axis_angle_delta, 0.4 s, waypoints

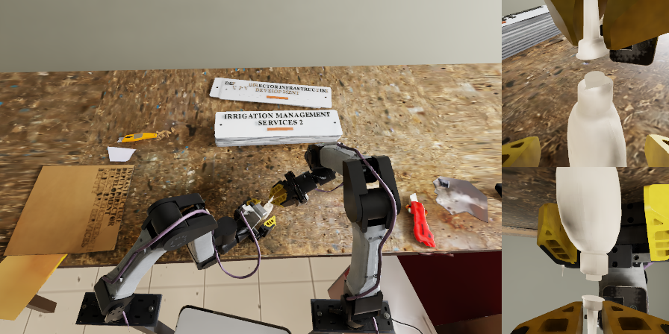R 301 -102 100, -30 85 -43, -92 -38 -10, 11. L 294 -78 35, 69 -72 -13, -73 -68 -12, 62. Camera -146 -37 914, 57 1 -82, 3 -100 1

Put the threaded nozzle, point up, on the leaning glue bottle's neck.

right position: 0.0 0.0 0.0; rotation: 0.10 0.87 -0.49 0.6; gripper: 0.0
left position: 0.0 0.0 0.0; rotation: -0.03 0.24 0.97 0.6; gripper: 5.7
